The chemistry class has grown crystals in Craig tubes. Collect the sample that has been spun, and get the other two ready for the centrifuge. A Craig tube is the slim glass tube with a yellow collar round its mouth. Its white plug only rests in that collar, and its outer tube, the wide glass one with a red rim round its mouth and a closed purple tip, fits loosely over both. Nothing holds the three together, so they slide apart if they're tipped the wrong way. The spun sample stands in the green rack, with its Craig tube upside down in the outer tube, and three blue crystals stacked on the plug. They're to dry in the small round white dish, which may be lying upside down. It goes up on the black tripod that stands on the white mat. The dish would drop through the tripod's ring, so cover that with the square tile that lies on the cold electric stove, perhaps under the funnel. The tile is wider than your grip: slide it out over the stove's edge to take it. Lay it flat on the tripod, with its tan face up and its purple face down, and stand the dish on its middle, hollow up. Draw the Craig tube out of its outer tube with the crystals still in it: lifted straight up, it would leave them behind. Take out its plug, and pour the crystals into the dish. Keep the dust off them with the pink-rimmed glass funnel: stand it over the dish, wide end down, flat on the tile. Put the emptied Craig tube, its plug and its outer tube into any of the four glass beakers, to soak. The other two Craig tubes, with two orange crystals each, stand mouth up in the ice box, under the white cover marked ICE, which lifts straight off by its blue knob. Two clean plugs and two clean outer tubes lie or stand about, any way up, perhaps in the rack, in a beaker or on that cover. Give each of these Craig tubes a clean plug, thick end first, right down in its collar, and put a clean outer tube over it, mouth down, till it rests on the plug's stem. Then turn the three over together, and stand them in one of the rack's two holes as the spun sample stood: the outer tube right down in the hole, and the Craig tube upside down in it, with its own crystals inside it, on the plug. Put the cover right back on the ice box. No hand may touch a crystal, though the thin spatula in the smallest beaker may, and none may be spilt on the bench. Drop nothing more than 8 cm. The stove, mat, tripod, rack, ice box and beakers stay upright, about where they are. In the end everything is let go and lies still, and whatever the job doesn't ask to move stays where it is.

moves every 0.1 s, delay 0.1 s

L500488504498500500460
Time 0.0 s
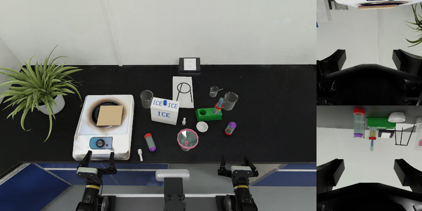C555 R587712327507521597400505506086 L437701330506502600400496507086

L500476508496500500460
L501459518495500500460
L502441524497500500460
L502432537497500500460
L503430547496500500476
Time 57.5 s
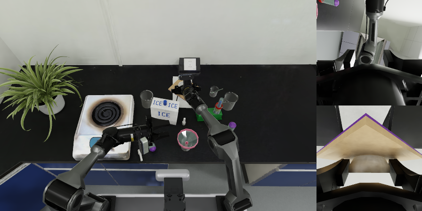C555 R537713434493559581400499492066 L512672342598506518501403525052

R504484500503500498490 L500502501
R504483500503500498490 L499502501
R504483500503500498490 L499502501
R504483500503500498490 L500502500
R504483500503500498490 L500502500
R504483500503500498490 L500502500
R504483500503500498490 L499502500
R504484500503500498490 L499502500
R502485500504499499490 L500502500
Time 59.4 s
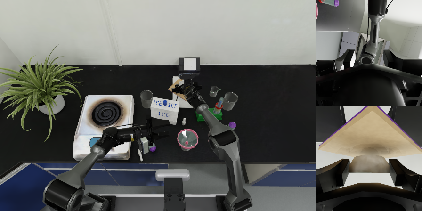C555 R538710434494558582400502491066 L512672342598506518501403525052

R500497501 L500502500
R500501501 L499502501
R500505502500500502490 L499502501
R499507502
R499510501
R499513501498501502490
R499516501497501502490
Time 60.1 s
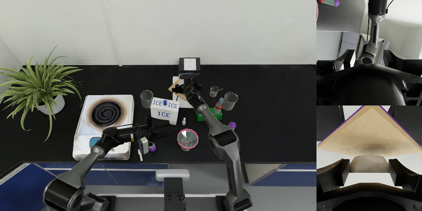C555 R538710434493557582400501491066 L512672342598506518501403526052

R499516501497501501490
R499515501
R499512501
R499509500
R499508500
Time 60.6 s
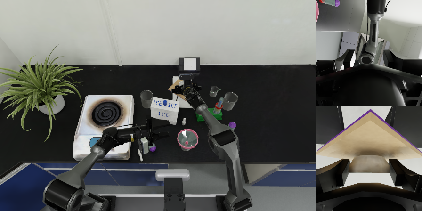C555 R538712434493558581400501491066 L512672342598506518501403526052

R499508500
R499508500
R499508500
R499508500
R499508500
R499507500
R499506500
R499504500
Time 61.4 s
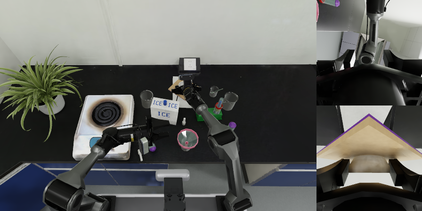C555 R538713434493558581400499492066 L512672342598506518501403526052

R500504500
R499503500
R499503500
R500503500
R499504500
R499503500
R500503500
R500503500
R499504500
R499504500
R499504500
R500503500
R500503500
R500503500500499500521
R500503500500499500521
R500503500500500500517
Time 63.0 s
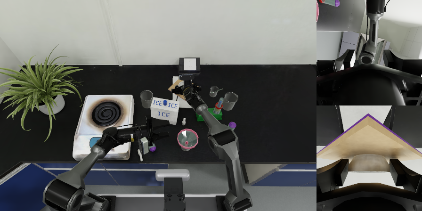C555 R538713434493558581400499492076 L512672342598506518501403526052

R500504500
R501504499
R501504499
R501504499
R501502498
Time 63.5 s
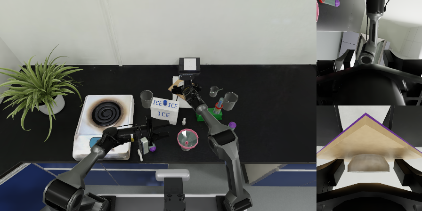C555 R538713434493558581400498493085 L512672342598506518501403526052

R501499497
R502487492499499498500
R503476487499499497500
R506467481498498494500
R508462478498497491500
R514472475497494482500
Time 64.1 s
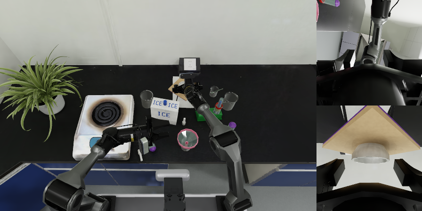C555 R539705430495560580400503491085 L512672342598506518501403526052

R520481473495492475500
R525494472494491471500
R529504472492490468500
R531511474491490467500
R532514476491490466500
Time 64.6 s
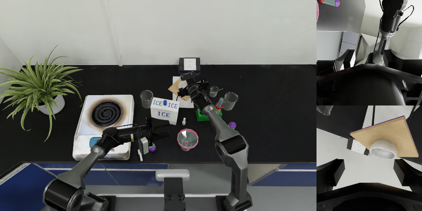C555 R547699421504564576407531479085 L512672342598506518501403526052

R533517477491491466476
R533518478490491466476
R533520479489492466488
R533521480489492466500
R534523481488492465500
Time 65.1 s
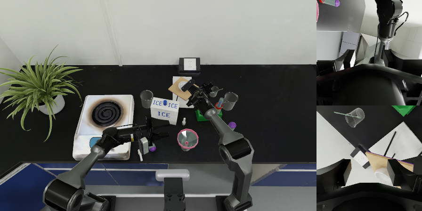C555 R558703413521567571431561462062 L512672342598506518501403526052

R534524482487492465500
R534524482487493464500
R534523482486494464500
R534522483486494464500
R534521484485495463500
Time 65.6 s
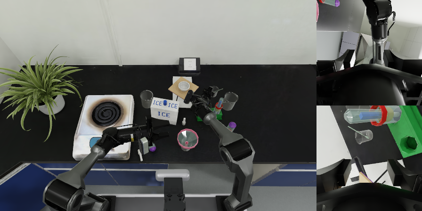C555 R568710407537565567465576446062 L512672342598506518501403526052

R534522484484495463500
R534523484483496462500
R534524484482496462500
R533522485482496462500
R530518486481496463500
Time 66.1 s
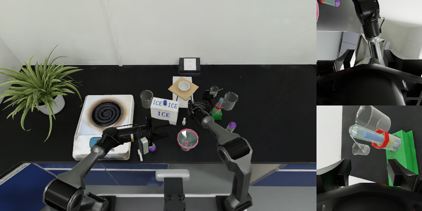C555 R575717404553557563506572430062 L512672342598506518501403526052

R529515486480496463500
R526512487480494465500
R523510488479492466500
R521507489479490468500
R519506489479489469500
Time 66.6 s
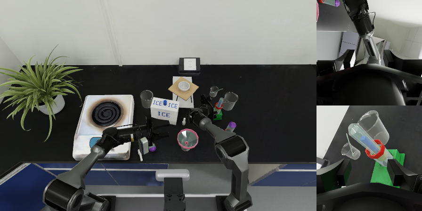C555 R579720403559553561535551422062 L512672342598506518501403526052

R518506489479487471500
R518504490479486472500
R517500490480486473500
R518497490480486473500
R519500493484489478500
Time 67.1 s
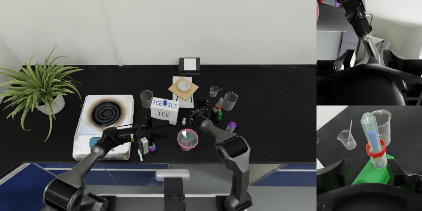C555 R578722402555554564565521427062 L512672342598506518501403526052

R520504496488493482500
R520505495492498486500
R520503494495502487500
R520502492496504488500
R520502491496504488500
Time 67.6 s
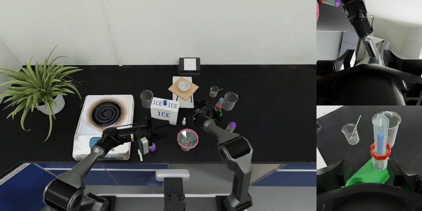C555 R578722404550555566575510435062 L512672342598506518501403526052

R520502491496504488500
R520502491496505488500
R520502491496505488500
R520502491496505488500
R520502491497505488500
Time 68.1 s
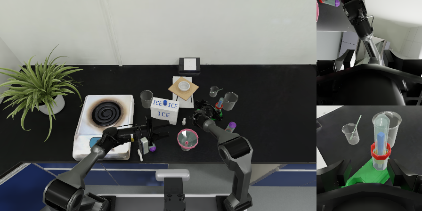C555 R578722404550556566575510435062 L512672342598506518501403526052

R520502491497505489500
R520502491497505489500
R520502491497505489500
R520502491497505489500
R520502491497505489500
R520502491497505489500
R520502491497505489500
R519501492497506490500
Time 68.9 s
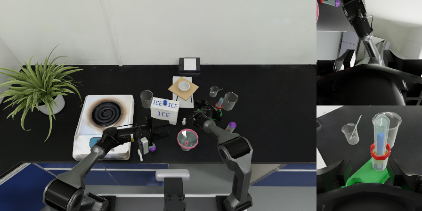C555 R578723403551555566576508436062 L512672342598506519501403526052

R516501493498505492500
R512501495498504494500
R509502496498503495500
R508501496498503496500
R508501496498503496500
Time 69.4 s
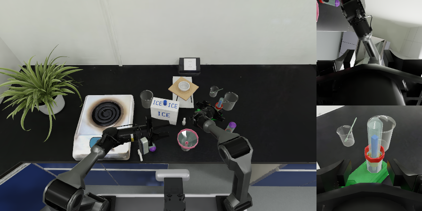C555 R581722402554553565575504434062 L512672342598506519501403526052

R508502496498503496500
R508501496498504496500
R508501496499504496500
R508501496499504496500
R507501496499503497500
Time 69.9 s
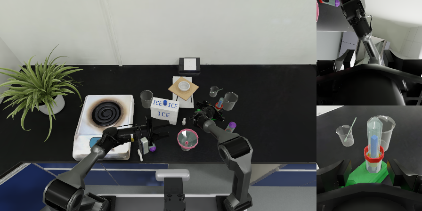C555 R581722402555553565575503434062 L512672342598506519501403526052

R507502496499503497500
R507502496499503497500
R507501496499503497500
R507501497499503497500
R507501497499503497500
R507501497499503497500
R507501497499503497500
R507501497499503497500
R506501497499503497500
R505501498499502498500
R502500499
hold
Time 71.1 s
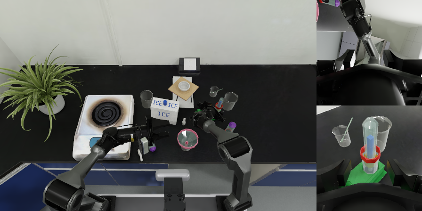C555 R583723402557552563574501432062 L512672342598506519501403526052

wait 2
R508506504499502498500
R514512507499503497500
R516513509500503497500
R514510510
R510506510
